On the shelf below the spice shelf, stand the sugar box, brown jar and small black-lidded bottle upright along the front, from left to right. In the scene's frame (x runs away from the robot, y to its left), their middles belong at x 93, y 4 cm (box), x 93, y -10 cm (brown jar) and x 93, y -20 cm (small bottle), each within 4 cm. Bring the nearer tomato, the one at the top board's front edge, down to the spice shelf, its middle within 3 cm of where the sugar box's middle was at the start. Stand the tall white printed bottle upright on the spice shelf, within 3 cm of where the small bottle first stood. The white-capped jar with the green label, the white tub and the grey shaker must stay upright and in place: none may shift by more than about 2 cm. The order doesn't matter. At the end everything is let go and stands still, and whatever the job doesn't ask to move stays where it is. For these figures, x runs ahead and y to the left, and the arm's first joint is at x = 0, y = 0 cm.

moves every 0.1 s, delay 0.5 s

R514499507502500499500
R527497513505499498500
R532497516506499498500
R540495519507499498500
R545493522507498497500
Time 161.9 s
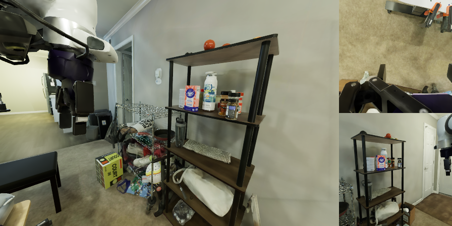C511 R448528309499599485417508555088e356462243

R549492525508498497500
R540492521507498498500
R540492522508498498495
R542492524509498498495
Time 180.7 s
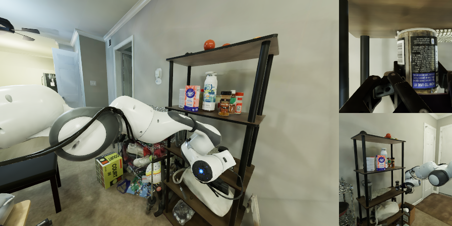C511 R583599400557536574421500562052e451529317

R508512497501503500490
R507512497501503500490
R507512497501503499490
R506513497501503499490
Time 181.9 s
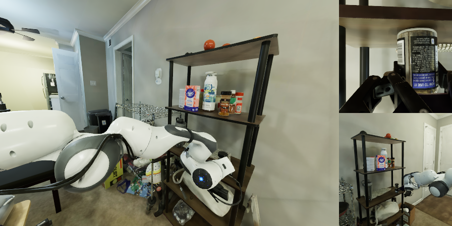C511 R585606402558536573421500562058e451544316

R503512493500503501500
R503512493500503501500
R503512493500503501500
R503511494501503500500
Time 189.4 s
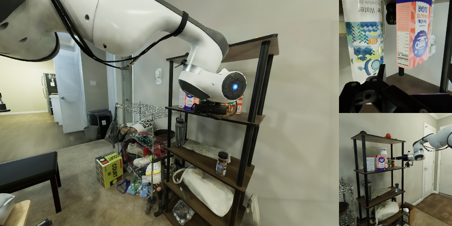C511 R542500412500505600400501500088e434475299

R495508512497499502500
R495508510497499502500
R494507507497498501500
R495507504497498501500
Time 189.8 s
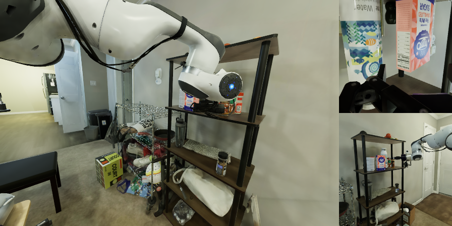C511 R542500416500505600400501500088e435477301

R495507503497498501500
R495507502497498502500
R494508502497498502500
R494508502497498502500
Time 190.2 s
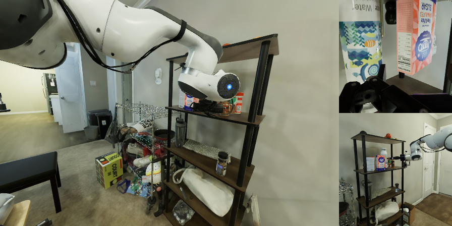C511 R542500419500505600400501500088e436478302

R494508501497498501500
R494507501497498501500
R494507501497498501500
R494507501497498501500
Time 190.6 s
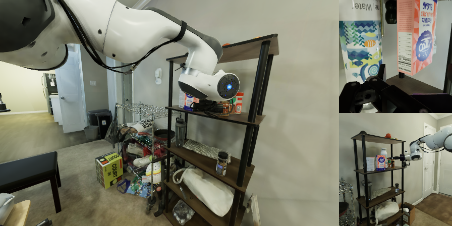C511 R542500419500505600400501500088e436479302

R494508501497498501500
R493508501497498501500
R494507501497499501500
R494506501498499502500
R494505501498499502500
R494505501
R494505501
R494505501
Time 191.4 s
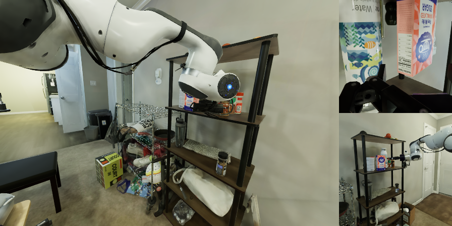C511 R542500419499506600400501499088e436479302

R494505501
R495505501
R496504500
R497503499
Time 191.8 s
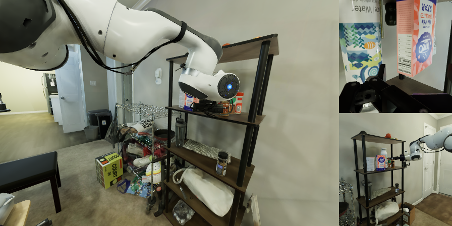C511 R542500419499506600400501499088e436479302

R498503498
R498502498
R498502498
R498502498
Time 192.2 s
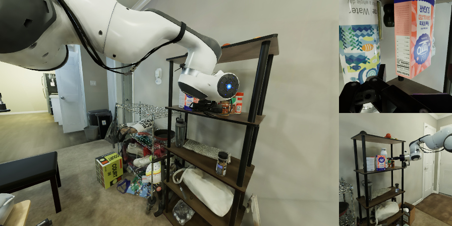C511 R541501420499507600400500499088e436479302

R498502498
R498502498
R498502498
R498502498
R498501498
R499500498
R499499498
R499498498
R499498498
